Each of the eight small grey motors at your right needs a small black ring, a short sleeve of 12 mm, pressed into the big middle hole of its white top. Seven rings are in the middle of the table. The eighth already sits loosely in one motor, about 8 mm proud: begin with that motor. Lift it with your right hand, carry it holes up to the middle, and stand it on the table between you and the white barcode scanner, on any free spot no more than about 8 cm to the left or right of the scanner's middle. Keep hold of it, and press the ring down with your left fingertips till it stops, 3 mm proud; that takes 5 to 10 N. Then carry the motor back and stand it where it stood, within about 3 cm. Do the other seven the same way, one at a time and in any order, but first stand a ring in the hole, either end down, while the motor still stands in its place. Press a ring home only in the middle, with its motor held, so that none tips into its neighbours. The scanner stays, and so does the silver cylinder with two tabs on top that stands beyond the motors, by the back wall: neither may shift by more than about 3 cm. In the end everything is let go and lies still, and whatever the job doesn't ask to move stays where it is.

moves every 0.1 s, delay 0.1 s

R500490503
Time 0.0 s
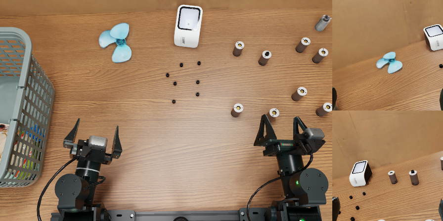C571 R568677308495503600595530504094 L448679304511506599595530488095

R501479506498500499500
R503480519496500498500
R504476531497499496500
R505487539494499495500
R505495541491499494500
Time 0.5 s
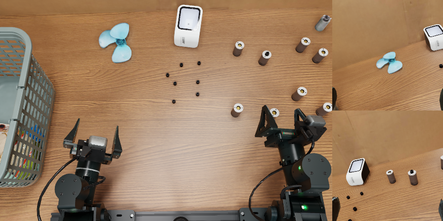C571 R568676315495512599596529501094 L448679304511506599595530488095

R505493542492498493460
R506490543493498492460
R506489545494498492475
R506490546494499492493
R507490546494499492500
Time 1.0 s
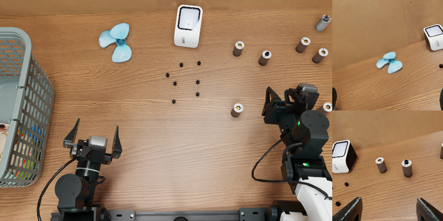C571 R570682331495533594597522497050 L448679304511506599595530488095

R507492547493499491500
R508495546492499491500
R509496547492500491500
R510497547492500491500
R510497548492500491500
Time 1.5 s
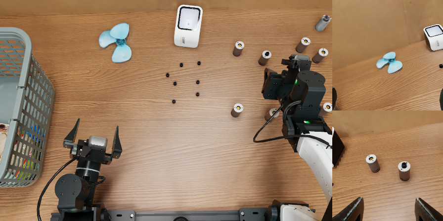C571 R572686347496550586599514497048 L448679304511506599595530488095

R510499548492500492500
R510499549493500492500
R510500546494500492500
R509501543495500493500
R507497530499500494500
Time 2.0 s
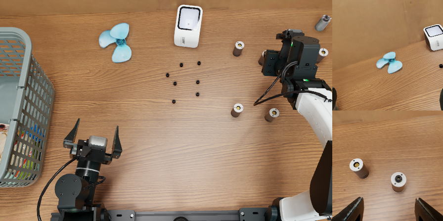C571 R574692363499564576600506496048 L448679304511506599595530488095

R506496524500501495500
R506496521500501496500
R506498524500501496500
R505502522499500496500
R504500517500500496500
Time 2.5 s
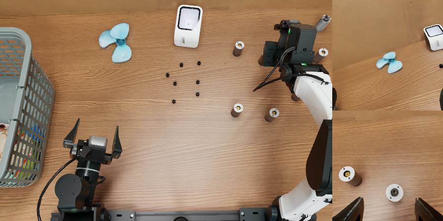C571 R576694370501568574600503496048 L448679304511506599595530488095

R504500514501500497500
R503500512502501497500
R503501512502501497500
R503498512502501497500
R502499510502500498500
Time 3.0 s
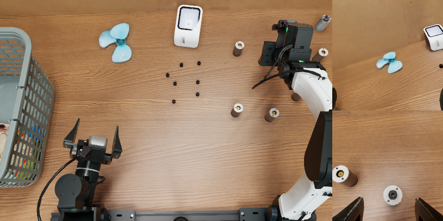C571 R576698372502570572600501496048 L448679304511506599595530488095

R502500511503500498500
R502502510503500498500
R501506508
R501506506
R501506504
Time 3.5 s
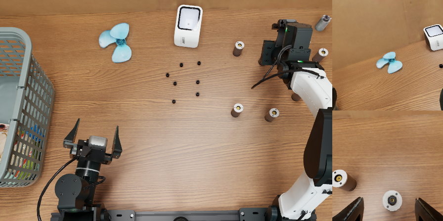C571 R577698373502568573600501496048 L448679304511506599595530488095

R501505503
R501504503
R501504503
R501504503
R501504503
R501501502
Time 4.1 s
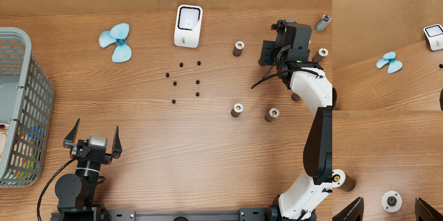C571 R577700374503568573600500496048 L448679304511506599595530488095

R500499502
R499497502
R499497502
R499498502
R499498502
R499498502
R499498502
R499498502
R499497502
R500497502
R500497502
R500498501
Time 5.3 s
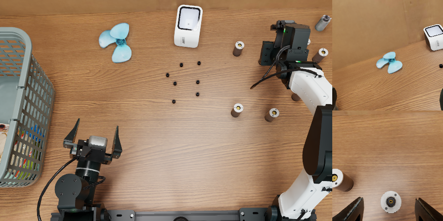C571 R577700374504569573600499496048 L448679304511506599595530488095

hold
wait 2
R501511502
R503522504
R503537502
R502546496497500501500
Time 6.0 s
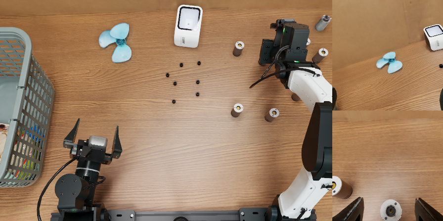C571 R577702377504565576600499496048 L448679304511506599595530488095

R502549491496501501500
R502551487494501501500
R502539486494501501489
R502527486494501501489
R502515488496501501495
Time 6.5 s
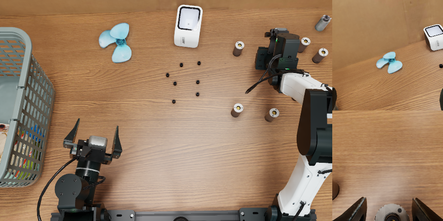C571 R577715379504566575600499496040 L448679304511506599595530488095

R502512489497501501500
R502512489497501501500
R502512488496501501500
R502510490497501501480
R501505494498500501480
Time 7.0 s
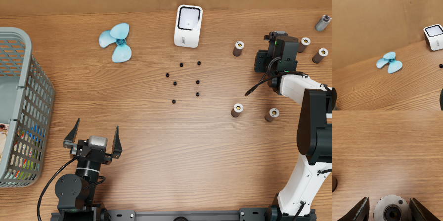C571 R577717377504567574600499496034 L448679304511506599595530488095

R501503496499500501489
R500503496499500501489
R499503497499500501489
R499490497
R499477496
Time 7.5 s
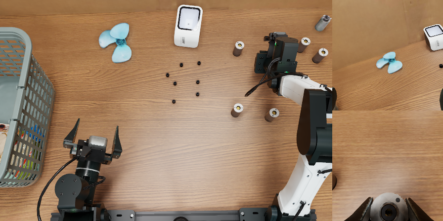C571 R577717377504567574600499496030 L448679304511506599595530488095

R492468492500497500490
R485462492503493500490
R476460490506489500490 L511505504498507499460
R468459489508485500490 L521510509497513498460
R461463487508482499490 L530516511494519497460
